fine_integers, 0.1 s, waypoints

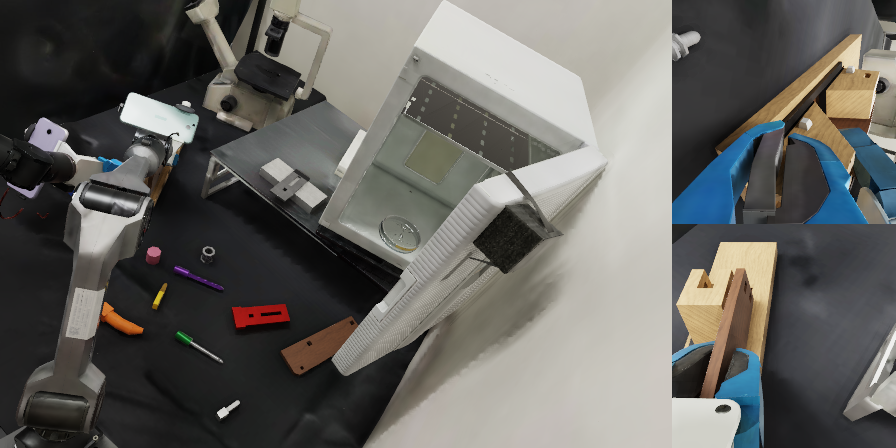R 551 90 63, 66 38 -65, 50 -87 0, 10. L 442 112 49, 79 20 -58, 56 14 82, 0. Camera -174 -509 867, 74 13 -66, 47 -80 37
55122,8974,6335,-25735,-6904,-11943,960,44223,11224,4925,14662,18751,9724,0

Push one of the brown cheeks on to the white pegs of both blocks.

54901,9307,6249,-25821,-6765,-11847,0,44354,11034,4938,14545,18819,9657,0
